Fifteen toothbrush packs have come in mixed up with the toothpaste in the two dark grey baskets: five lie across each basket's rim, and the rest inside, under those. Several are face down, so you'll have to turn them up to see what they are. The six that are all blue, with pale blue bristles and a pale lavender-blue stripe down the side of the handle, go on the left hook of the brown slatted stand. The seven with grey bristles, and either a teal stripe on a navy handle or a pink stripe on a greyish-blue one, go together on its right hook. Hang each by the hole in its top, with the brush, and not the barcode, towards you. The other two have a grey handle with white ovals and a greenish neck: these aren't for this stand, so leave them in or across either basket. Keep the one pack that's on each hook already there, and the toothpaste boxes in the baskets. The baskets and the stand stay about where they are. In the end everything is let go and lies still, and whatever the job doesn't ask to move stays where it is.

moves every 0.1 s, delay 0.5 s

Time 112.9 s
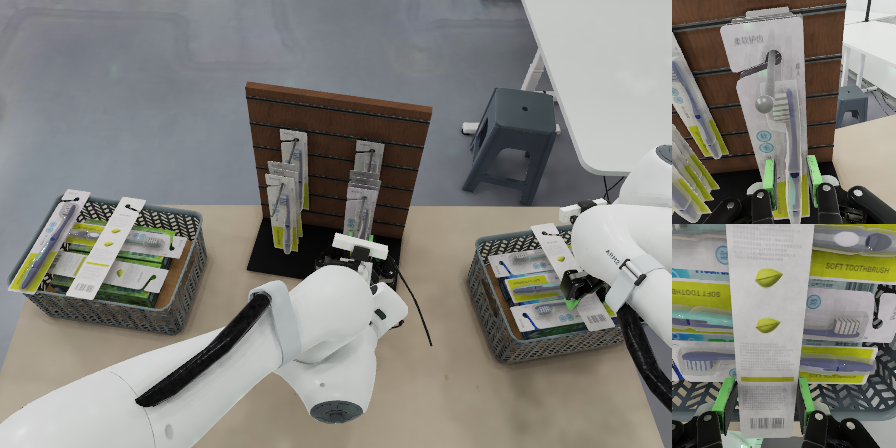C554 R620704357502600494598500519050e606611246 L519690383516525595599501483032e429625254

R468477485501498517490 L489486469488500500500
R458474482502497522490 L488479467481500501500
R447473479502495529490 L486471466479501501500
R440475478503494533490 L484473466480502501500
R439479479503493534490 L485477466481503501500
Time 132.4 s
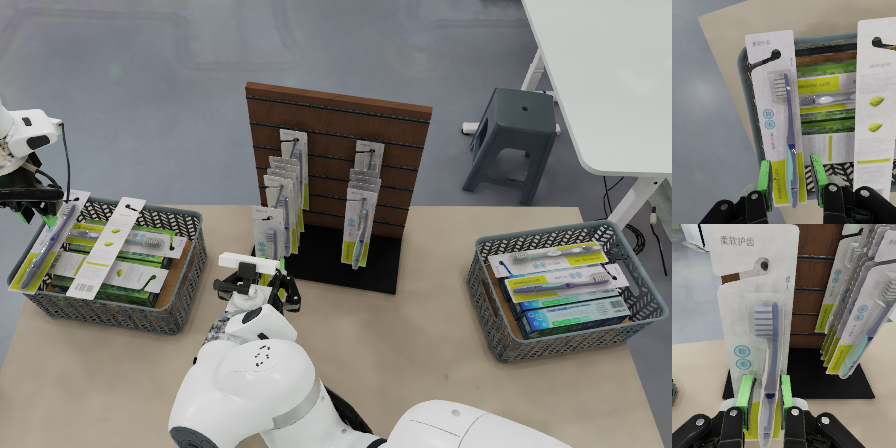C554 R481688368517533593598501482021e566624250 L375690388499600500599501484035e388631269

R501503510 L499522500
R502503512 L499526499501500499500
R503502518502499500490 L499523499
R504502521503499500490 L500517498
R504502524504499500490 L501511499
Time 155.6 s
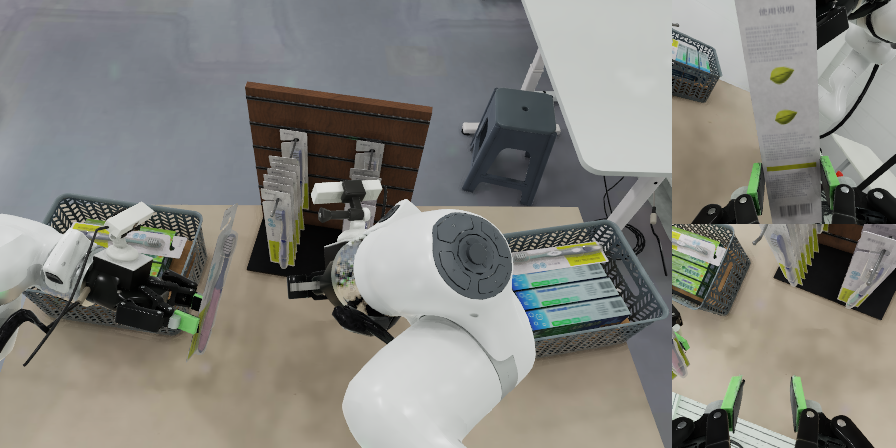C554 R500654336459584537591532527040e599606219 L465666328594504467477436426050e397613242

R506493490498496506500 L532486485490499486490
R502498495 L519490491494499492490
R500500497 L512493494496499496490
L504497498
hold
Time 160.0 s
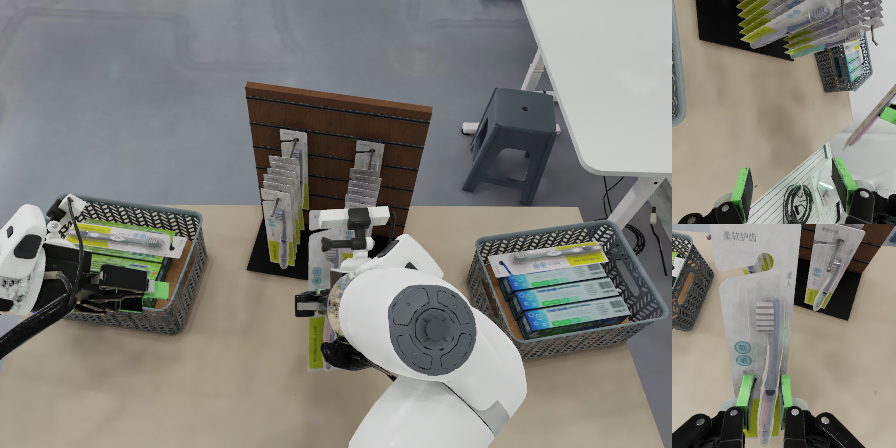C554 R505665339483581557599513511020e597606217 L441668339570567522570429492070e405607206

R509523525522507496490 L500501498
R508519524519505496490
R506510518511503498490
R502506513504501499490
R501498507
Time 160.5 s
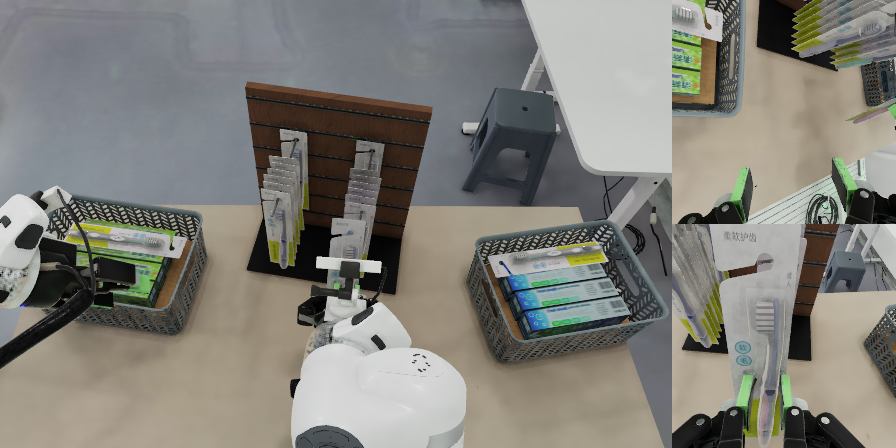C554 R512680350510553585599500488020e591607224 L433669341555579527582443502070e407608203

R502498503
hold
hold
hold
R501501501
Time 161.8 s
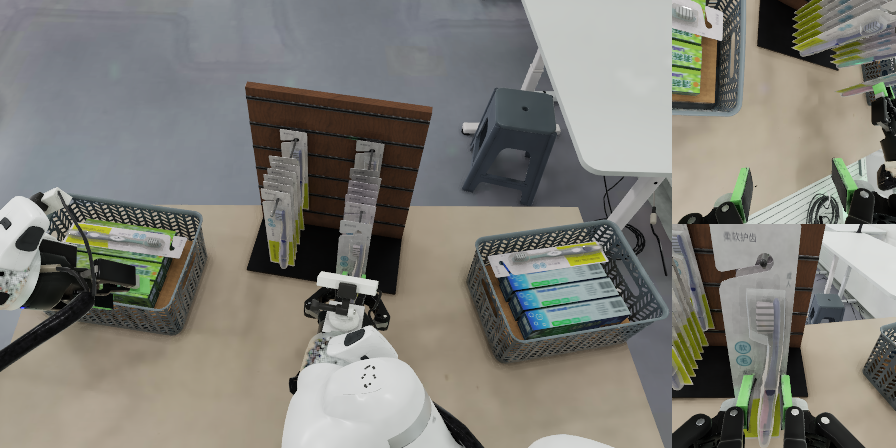C554 R515688360518533593598500481020e586610236 L433670340555579527582443502070e408608203

R501504509
R502503511
R502502513
R502502517503500500490
R503502521506500499490
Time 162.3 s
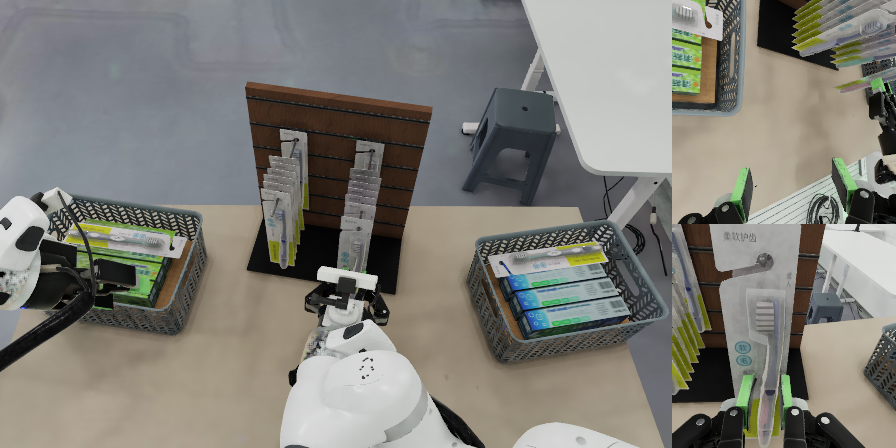C554 R516689363519533592598499480020e586611239 L433670340555579527582443502070e408608203

R503502518507500499519
R502501514505500499519
R500499506502500500519
R499499502501500500513
R497500492
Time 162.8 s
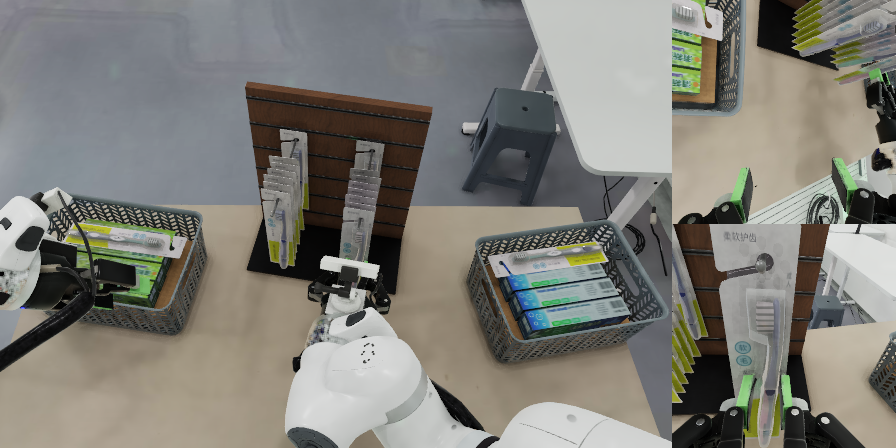C554 R517691370519531593598499480020e585613243 L433670340555579527582443502070e408608203

R497500485
R495500468
R493499457
R492499453
R493499457
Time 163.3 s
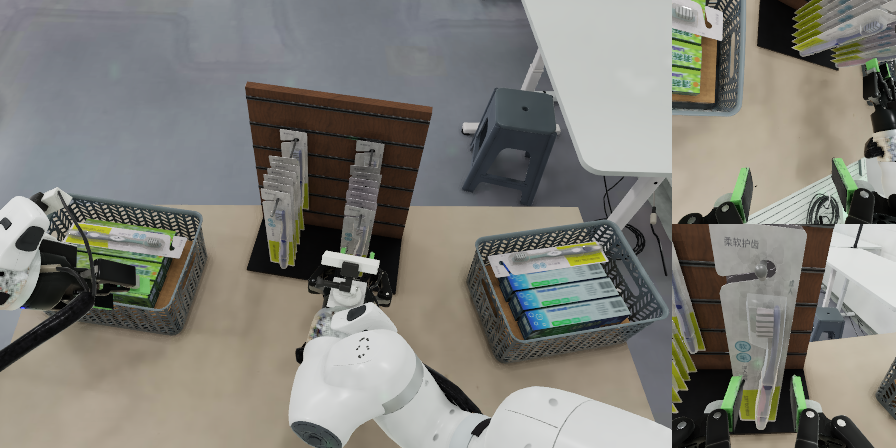C554 R517691374519525595598500481040e584614246 L433670340555579527582443502070e408608203

R496500471
R498500481
R500500493
R501500498
hold
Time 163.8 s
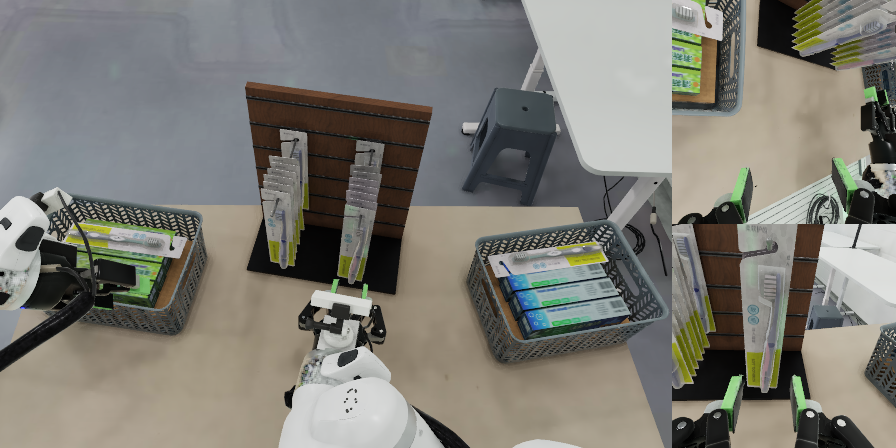C554 R514691356519525595598500481040e584611238 L433670340555579527582443502070e408608203

hold
hold
hold
hold
hold
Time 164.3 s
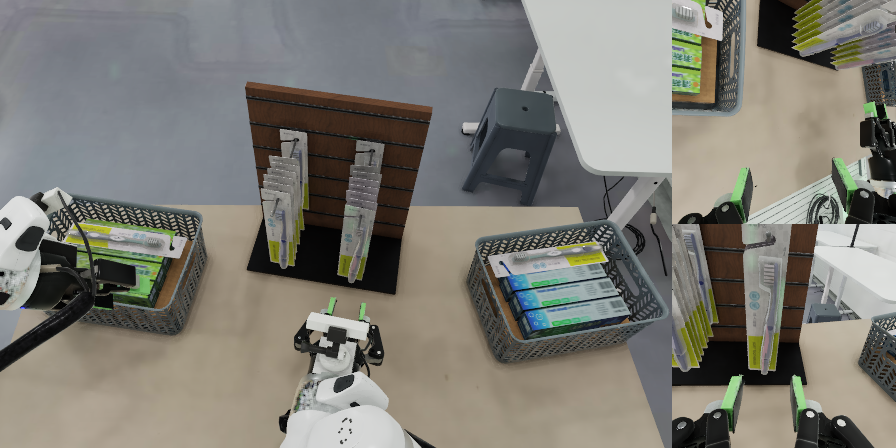C554 R513691350519525595598499481040e585610233 L433670340555579527582443502070e408608203

hold
hold
hold
hold
hold
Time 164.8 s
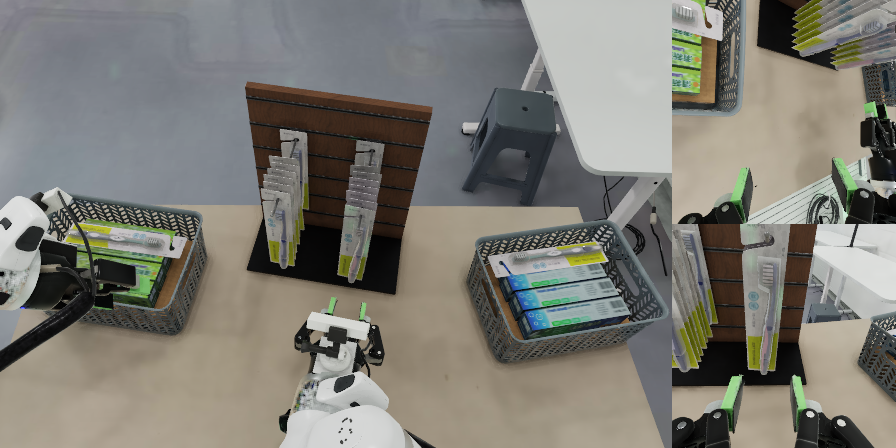C554 R513691350519525595598500480040e585610233 L433670340555579527582443502070e408608203

hold
hold
hold
hold
hold
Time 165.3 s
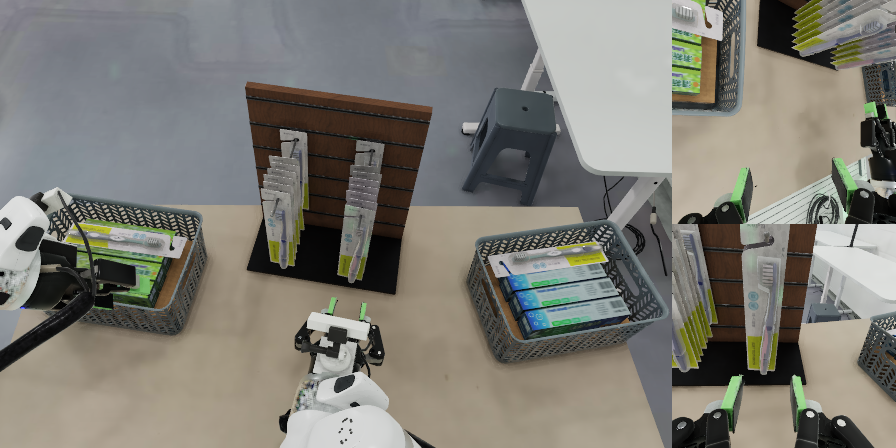C554 R513691350519525595598500480040e585610233 L433670340555579527582443502070e408608203

done
